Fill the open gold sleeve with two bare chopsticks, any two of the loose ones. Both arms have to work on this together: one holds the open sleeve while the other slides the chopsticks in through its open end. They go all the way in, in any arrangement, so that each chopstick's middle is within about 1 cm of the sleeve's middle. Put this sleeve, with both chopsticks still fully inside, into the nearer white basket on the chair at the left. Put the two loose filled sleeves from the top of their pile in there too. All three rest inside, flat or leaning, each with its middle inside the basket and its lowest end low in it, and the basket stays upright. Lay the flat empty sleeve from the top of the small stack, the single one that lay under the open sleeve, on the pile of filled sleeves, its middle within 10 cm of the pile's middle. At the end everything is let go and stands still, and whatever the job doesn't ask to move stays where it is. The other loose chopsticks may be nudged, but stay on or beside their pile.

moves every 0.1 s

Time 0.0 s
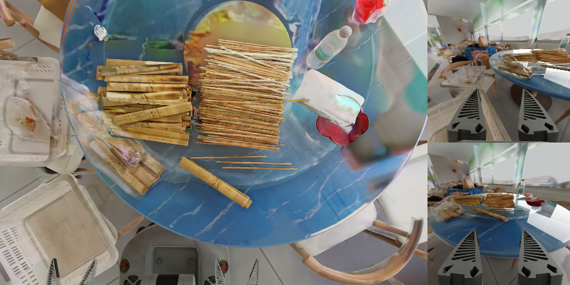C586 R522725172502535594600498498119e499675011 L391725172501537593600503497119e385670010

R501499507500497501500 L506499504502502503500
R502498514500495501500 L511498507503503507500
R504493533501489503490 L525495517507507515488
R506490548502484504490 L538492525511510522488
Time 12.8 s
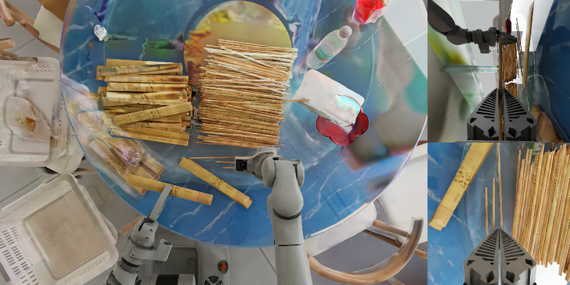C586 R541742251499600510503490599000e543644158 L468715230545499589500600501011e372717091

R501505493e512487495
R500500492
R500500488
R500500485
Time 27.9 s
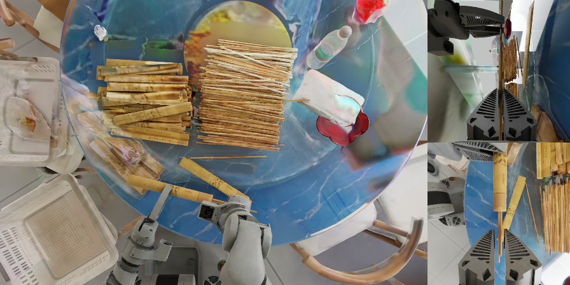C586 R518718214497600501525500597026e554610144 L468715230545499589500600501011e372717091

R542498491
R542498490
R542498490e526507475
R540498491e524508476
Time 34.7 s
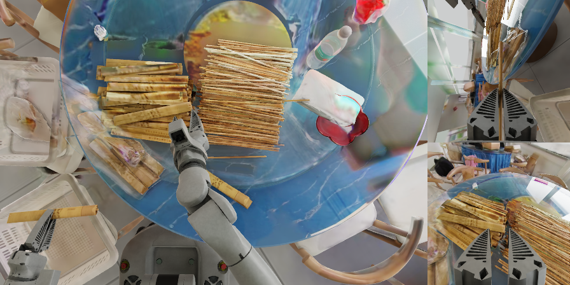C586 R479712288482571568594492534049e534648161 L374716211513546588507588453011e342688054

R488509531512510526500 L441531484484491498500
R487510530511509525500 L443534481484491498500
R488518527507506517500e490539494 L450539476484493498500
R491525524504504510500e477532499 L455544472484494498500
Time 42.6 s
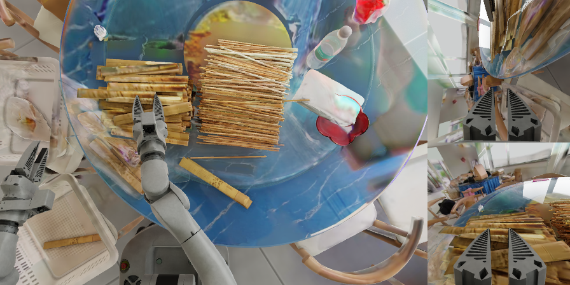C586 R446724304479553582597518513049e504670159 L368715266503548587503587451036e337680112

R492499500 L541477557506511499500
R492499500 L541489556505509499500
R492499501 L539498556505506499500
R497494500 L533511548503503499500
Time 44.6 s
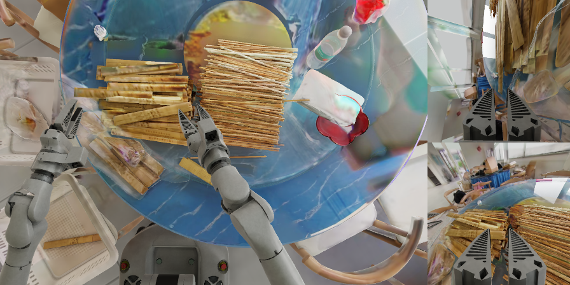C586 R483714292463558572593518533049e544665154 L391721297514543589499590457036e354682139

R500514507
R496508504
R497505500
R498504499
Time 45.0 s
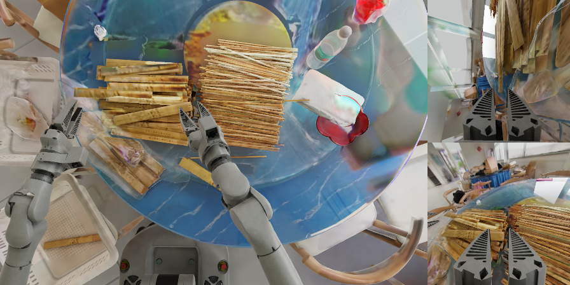C586 R483716294463558573592518534049e542666154 L391721297514543589499590457036e354682139

R499504499
R499504499
R499504499
R499503499
R499502499
hold
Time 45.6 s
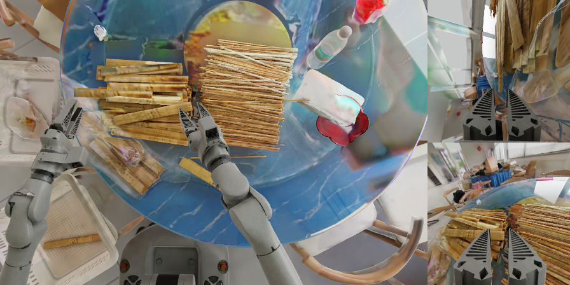C586 R483717293462558572592518534049e542666154 L391721297514543589499590457036e354682139

hold
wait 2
R495502501 L501502506
R489504502 L502504512500500501500
R481508504 L504505521500500502500
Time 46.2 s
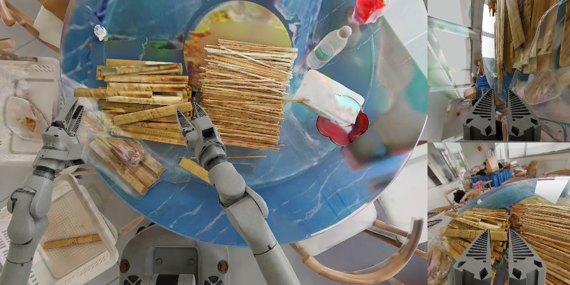C586 R479718294462558572592518534049e540667155 L391723300513544589498590456036e357680142

R476510506 L505506527
R482511504 L505505527501500501500
R491510502 L505505524
R498509501 L504503518
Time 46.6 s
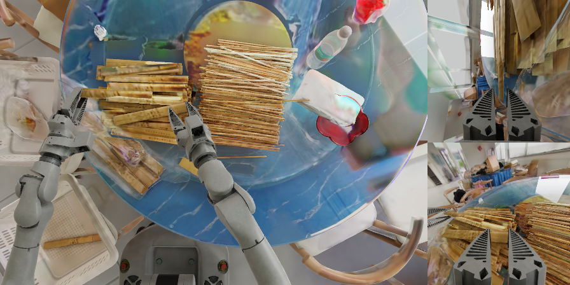C586 R473722295462558572592518534049e535668156 L392727310513543589497590457036e364676150

R499508501 L503501513
R500505500 L502500507500500500495
R501502500 L502499502500500500495
L502499500500500501492
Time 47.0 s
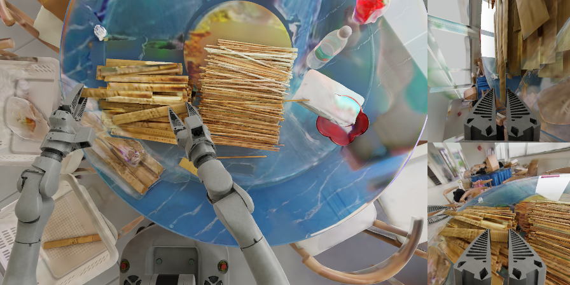C586 R473723295462558572592518534049e534669156 L393727312513543589497590457030e367674153

L501500500500500501492
L499501500500500500492
L499501500500500500492
L500500500500500500492
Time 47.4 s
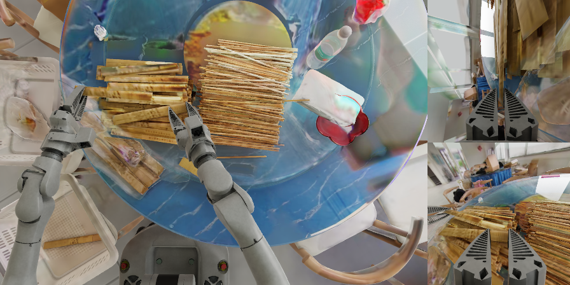C586 R473723295462558572592518534049e534669156 L393727312513543589496590457016e367674153

L500500500500500500492
L500500500500500500494
L500500500500500500495
L500500500500500500495
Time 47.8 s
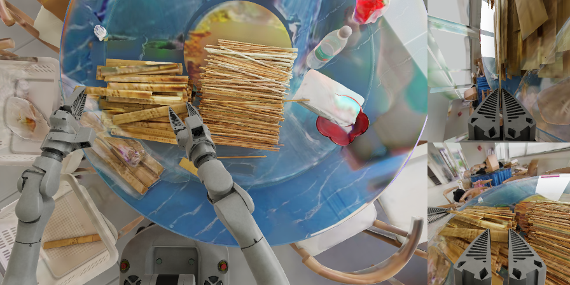C586 R473723295462558572592518534049e535669156 L393727312513543589496590457004e367674153

L500500500500500500495
hold
hold
hold
R500500497 L500500500500500500506
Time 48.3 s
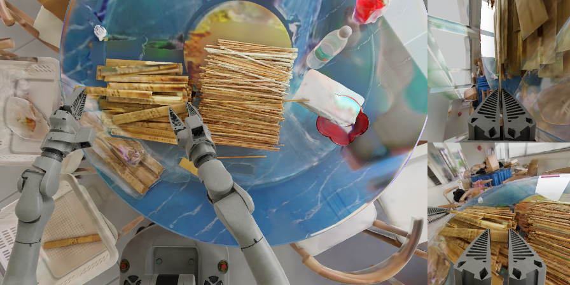C586 R474723295462558572592518534049e535669156 L393727312513543589496590457004e367674153

R500500494
R500500492
R500500491
R500500491
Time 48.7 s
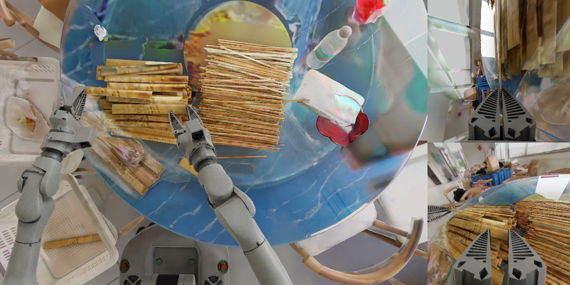C586 R474723293462558572592517534049e538670155 L393727312513543589496590457004e367674153

R500500491
R500500490
R500500490
R500500491e505507495
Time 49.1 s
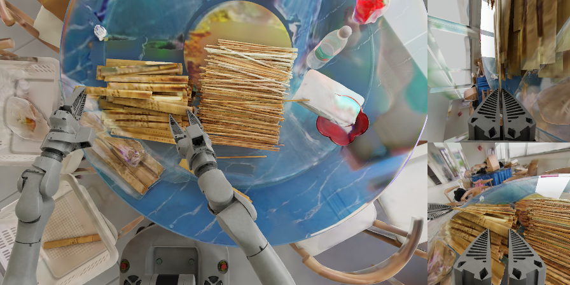C586 R474723289462558573592518534049e541671152 L393727312513543589496590457004e367674153

R500500492e504507495
R500500493
R500493497
R504490502500505501500
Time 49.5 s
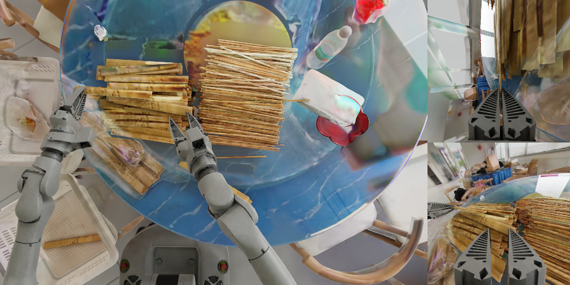C586 R475722287463558573593518533049e542673151 L393727312513543589496590457004e367674153

R509488505500510501500
R512493506500513500500
R513496506500515500500
R507497504500511501500
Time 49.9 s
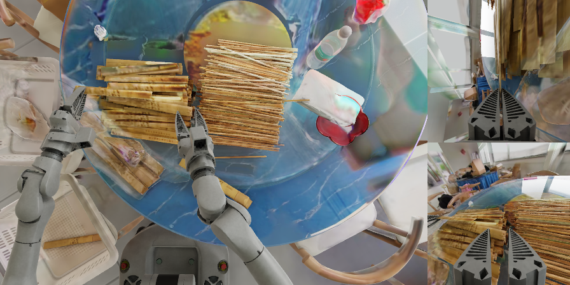C586 R481719290478558578597517515049e541674151 L393727312513543589496590457004e367674153

R502498501500507501500
R500498500500504501500
R498499500
R498499500
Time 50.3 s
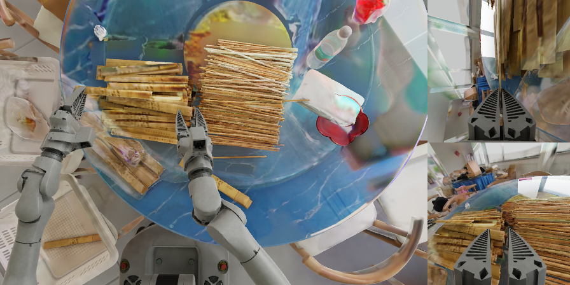C586 R482719290481558580598518510049e540675151 L393727312513543589496590457004e367674153

R498499500
R498499500
hold
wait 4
L498494499
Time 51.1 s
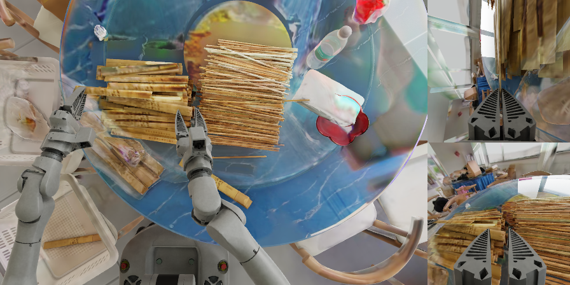C586 R481719290481558580598518510049e540675152 L393727312513543589496590457004e366674152

L496487498
L487473491500498500500
L479463485499497500500
R499502502500502500500 L470470468497493500500
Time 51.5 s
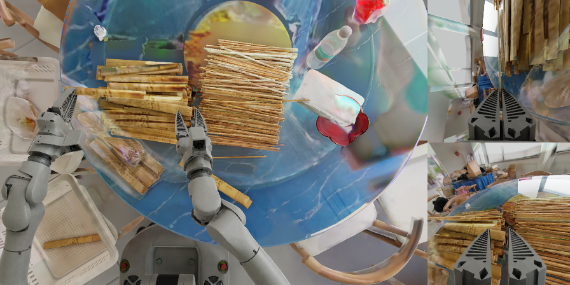C586 R481719291482558580598518509049e539675152 L388715307510544589498590456004e360675147

R498504504500505500500 L464481453496489500500
R496508505499508500500 L463493444496488500500
R494510505499509500500 L463497443495488500500
R493510503500505500500 L463502442494490500500
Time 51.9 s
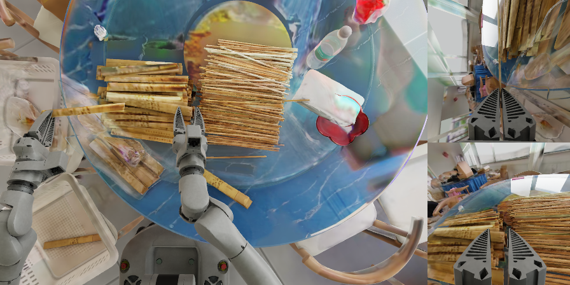C586 R481721293490558581598518499049e534677153 L376710289498549587505587451004e350680136

R495511501 L463504442495491500500
R500508500 L463510441495493500500
R499504500 L465514442494494500500
R496501500 L466519441493495499500
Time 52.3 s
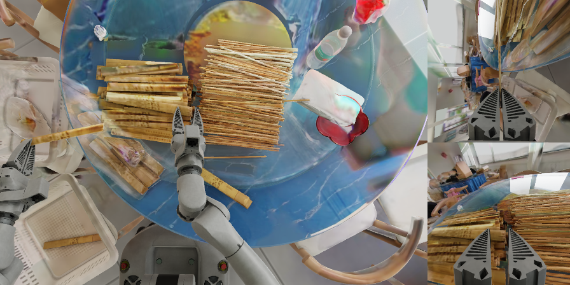C586 R480724293491558581598518498049e532678153 L359710264489555583512584447004e339680118

R494501501 L467520441493496499500
R493501501 L468525441493498500500
R494499501 L469528440493499499500
R494498502 L471532440492499499500e487488444
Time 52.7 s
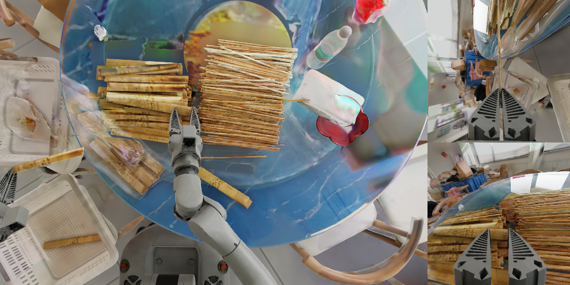C586 R478725293491559580598519498049e530678153 L343715242486560579516580442004e332677097

R494498503 L473535440491499499500e492490445
R494497503 L473537441491500500500
R494496503501499499500 L474541441491500499500
R494497503 L475546443490500497500
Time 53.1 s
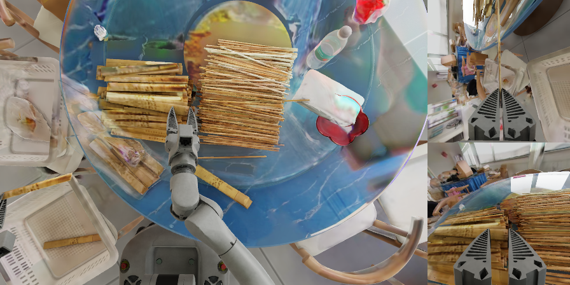C586 R475725293491559581598518498049e528678154 L330725221485567573517575436004e330675077

R494497503 L476547446489500497500e504495459
R493497502501498500500 L475549450489500497500e502491467
R493496503 L474551453489501498500
R494497503 L475554458488501498500
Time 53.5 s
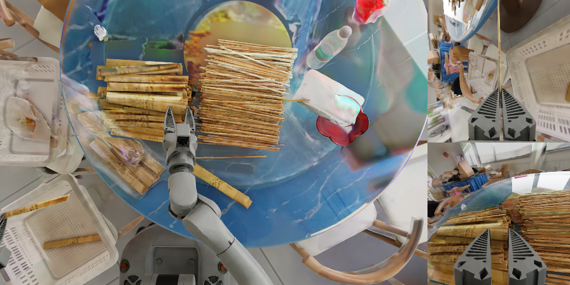C586 R473725294490558581598519499049e527678155 L319743202487577563519564425004e331673065

R493497502 L477555462488501497500
R492497502 L478556467489501497500
R492497502500498499500 L479557470489502498500
R491498502 L480557473488502498500e493490516
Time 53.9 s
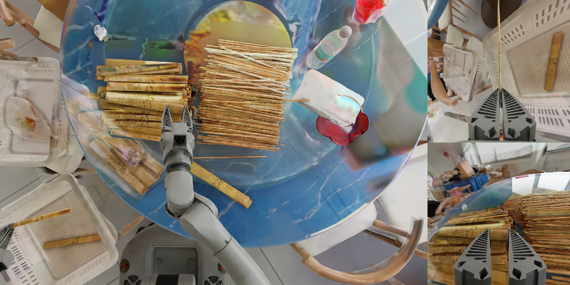C586 R471724295489558580598518500050e525677155 L310767189491587549519550415004e331672065

R491498501 L480555476489502498500e492491522
R492498501 L480556480490502499500
R493498502 L482556484490502499500
R493498502501498500500 L485555493492502498500
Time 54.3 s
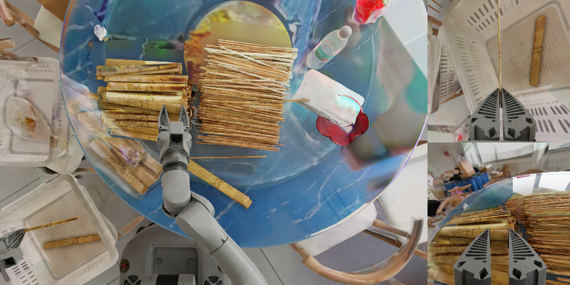C586 R469724295489558580598518501050e523677156 L304793178494594534517534408004e329672077

R492498501 L486554502494502498500
R493498502 L489546508495501499500
R493498502 L489537514497501500500
R492498502 L494529515
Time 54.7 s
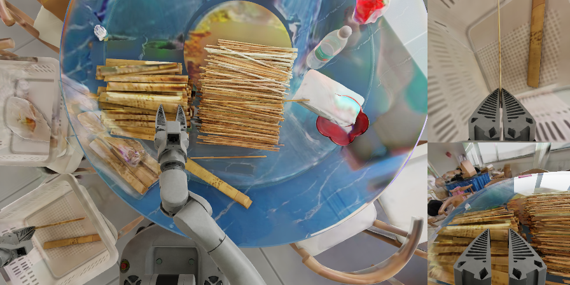C586 R466724295488558580598519501050e522677156 L300813175496597525515525404004e332679092

R492498502 L498524514
R492498502500498499500 L501519508
R492498501 L502516506
R493497501 L501508504500500500532
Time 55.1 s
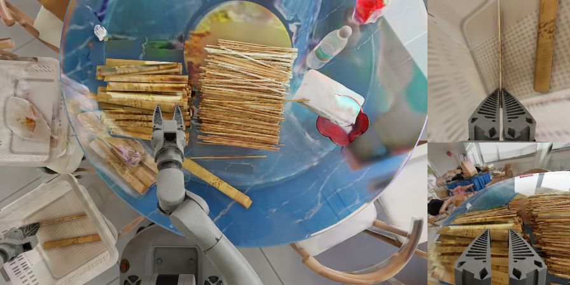C586 R464724296487558580598519502050e519676157 L300822178496597526515526405010e335684099

R492497501 L501501505500500499532
R492498501 L500499502500500500520
R492498501
R494497502
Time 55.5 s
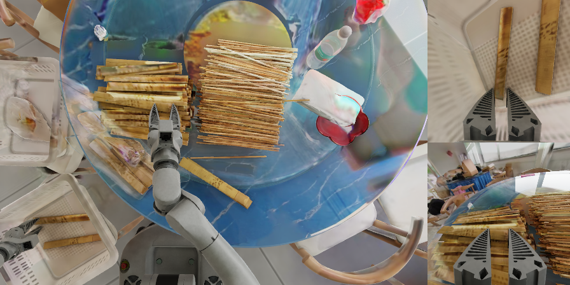C586 R461724296487559580598519503050e517675157 L300822179497596526515526405035e335684101

R494497502
R497493502
R500490501
R501492501
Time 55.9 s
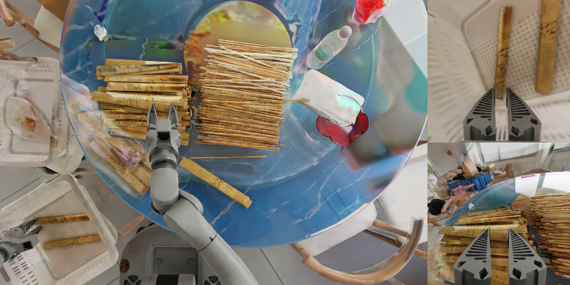C586 R460723296487559580598518503050e517675158 L300822179496597526515526405035e335684101

R501494501
R500496501
R500496501
R500497501
R500497501
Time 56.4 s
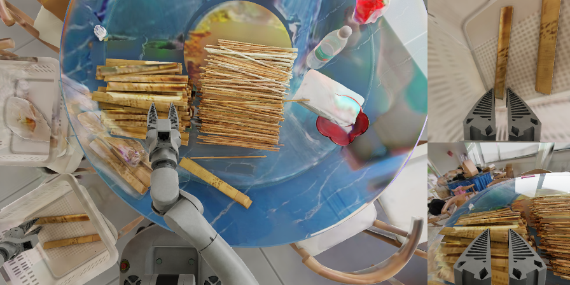C586 R460722296487558580598518503050e517674158 L300822179496597526515526405035e335684100

R500498500
hold
hold
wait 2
R502501500500501500500 L500493500
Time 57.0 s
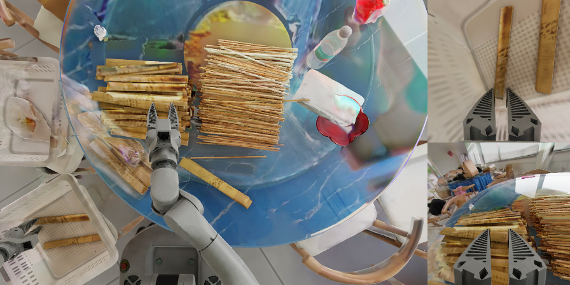C586 R461722296487558580598518503050e517674158 L300822179496597526515526405035e335684100

R505503500500503500500 L500486500
R503506500 L501476500
R499510499 L502469499501500499500
R499509499 L503462500503499500500
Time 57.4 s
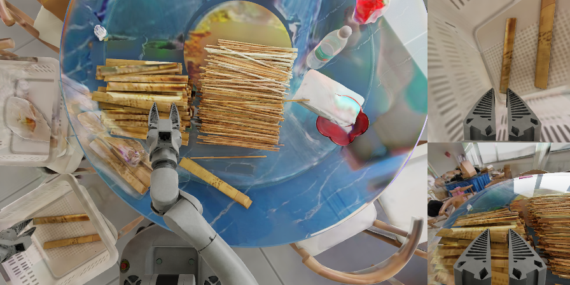C586 R462723297489558581598518500050e516675158 L300809181496596529516529406035e332679093

R500506499 L504460499504498501500
R497505499 L507453501506496502500
R494504500 L509447503508495502500
R492504500 L515448505509495502500
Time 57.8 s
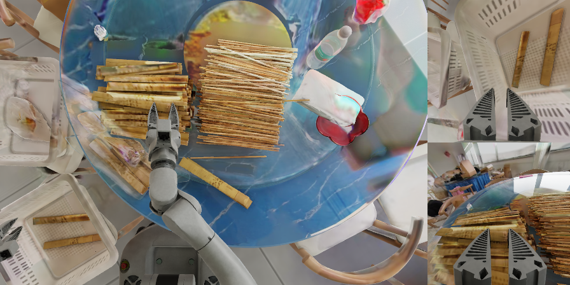C586 R461724297489559580598518500050e515675158 L301785187490591541521542412035e329671078

R492502501 L520452507510495502500
R492500502 L525454515511495503500
R493499502 L527454521511495503500
R493499501 L529453529512496503500e502502492
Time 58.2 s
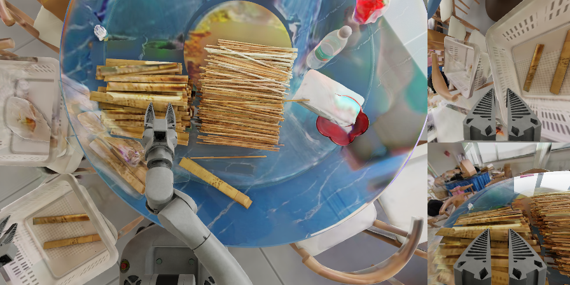C586 R458724297489559580598518500050e512675158 L310764195483583554524556421035e330671068

R493500502 L530453533513496504500e501503501
R493500502 L531455536512496504500
R492499502 L532454540513497504500
R492499502501499500500 L532453545513500504500
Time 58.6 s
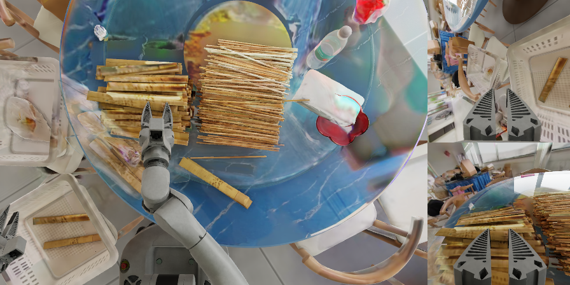C586 R455724297489559580598518500050e510674158 L322748209476572566524570433035e330672073

R493500502 L534455546512501503500
R494500501 L534457548511503502500
R493499501 L534456551510505502500
R493499502500499500500 L535459552509507502500
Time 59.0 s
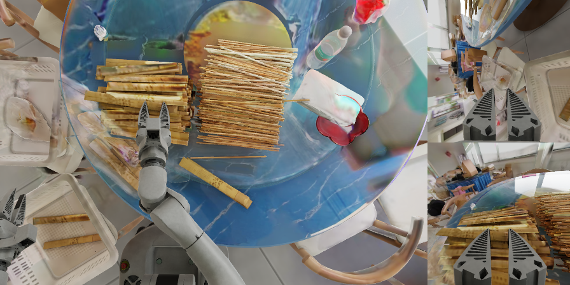C586 R453724298488558580598518501050e508674158 L337734227478562575518578441035e329672085

R493500502 L536459553510508501500
R493500501 L535463553509510501500
R492500501 L538466554507511501500
R492500501501499499500 L538466555507512500500
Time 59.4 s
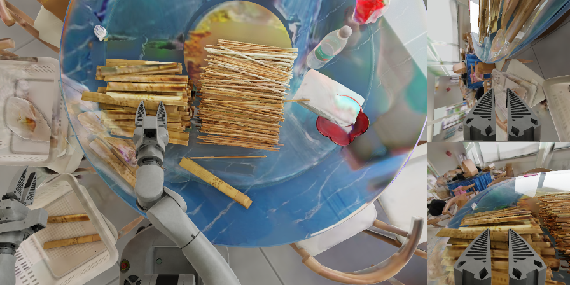C586 R451724298488559580598518502050e505672159 L353724246489555583509584446035e330672099

R492500501 L538462556508512500500
R493500502 L539468555507513500500
R493499502 L540467555507513500500
R493499502500499500500 L540471556507512500500
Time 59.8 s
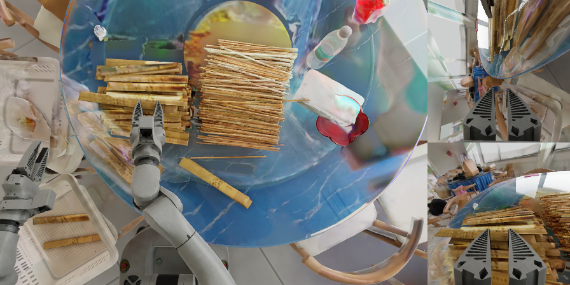C586 R449724299488558580598518502050e503672158 L366716263502550587501587450035e333673111

R492499501 L541475557506511500500
R493500501 L541488557505508499500
R492501501 L541498557505507499500
R493500501 L537512549503504499500
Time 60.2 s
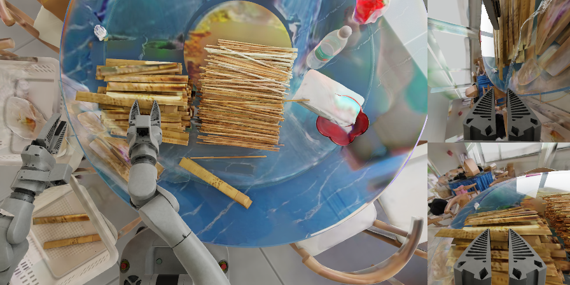C586 R446724299487559580598518502050e499670158 L383715287512544589494590456035e344677130

R492499501501499500500 L531518541
R493499501 L524514528
R494500502 L517507518
R498493500 L509502509
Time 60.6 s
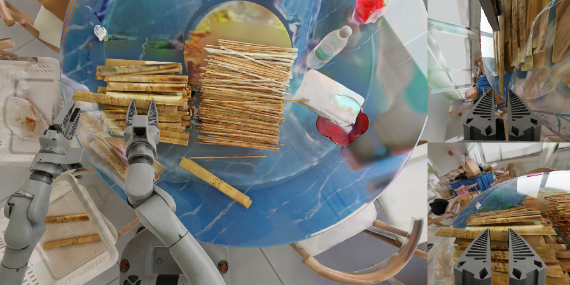C586 R444723299487558580598518503050e498670158 L390721297513544589495590457035e352678139

R501486498 L506500503
R511483492498497496500 L504499501
R519484486495495493500 L504500501
R534487476491490485500 L504500501
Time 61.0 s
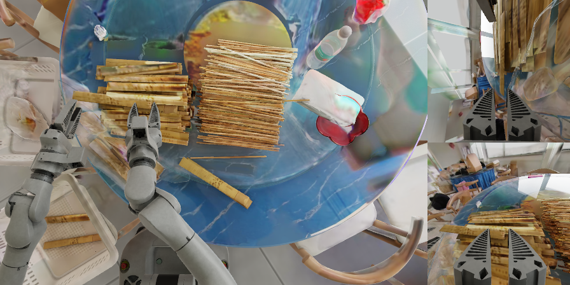C586 R448718294486564576599511509050e504666161 L390721297513544589495590457035e353678140

R544492467487486478500 L504499501
R552492463485484475500e509464510 L502499500
R553490461484484474500e498459508
R552493459484484474500
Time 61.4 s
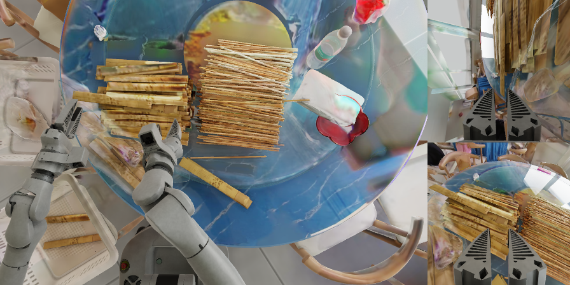C586 R468717277497582557593481532050e509652164 L391721297513543589495590457035e353678140

R550488461485484475500
R545488464486486479500
R540489466487487483500
R541490464487487485500
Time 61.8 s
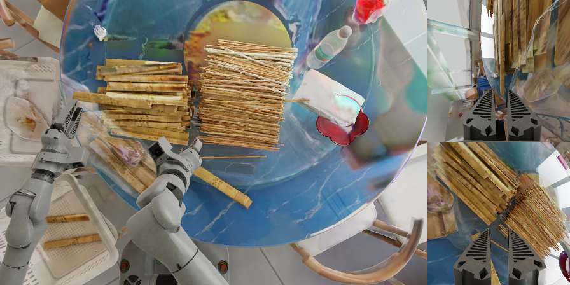C586 R487717260512592538576467556050e511637165 L391721297513543589495590457035e353678140

R542489462487486487500
R542493459487486492500
R543500454486487496500
R543506452486490503500
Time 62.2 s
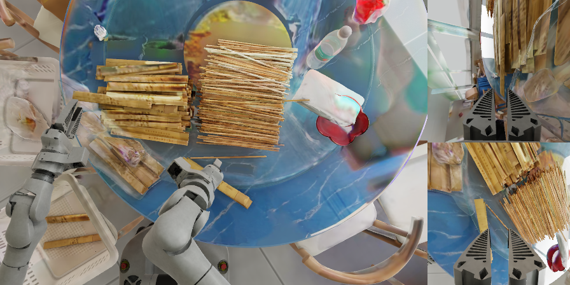C586 R505718242516597521560474576050e526624161 L391721297513543589495590457035e353678140

R539509451485492509500e556470477
R536510456487493510495e549477475
R528505463489493510495
R520505473492496507495
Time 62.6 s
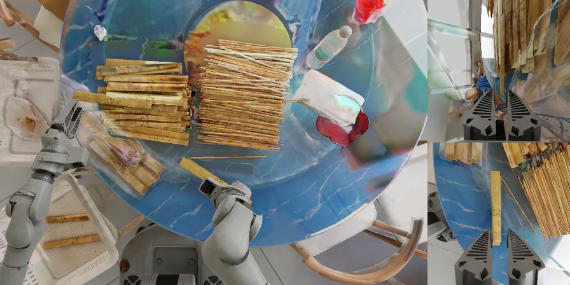C586 R518722224502600503554496584045e544617153 L391721297513543589495590457035e353678140

R513504483495498505500
R506502493498499502500
R502501498
hold
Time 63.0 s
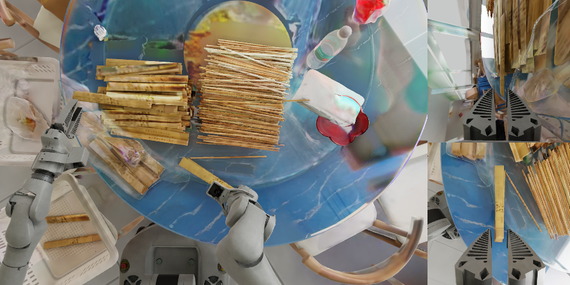C586 R520723221499600500553500585044e548617151 L391721297513543589494590457035e353678140

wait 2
R501507500 L501503504
R501513501 L501505509
R500528499 L503508515
R499539500 L504508520
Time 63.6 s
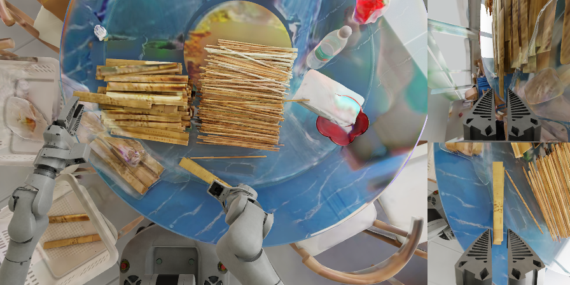C586 R521729222500600501553499585044e548620152 L391724301513544589494590457035e356678143

R499537498 L505508521
R499530497 L505506520
R499520498 L504504515
R499513498 L504502511
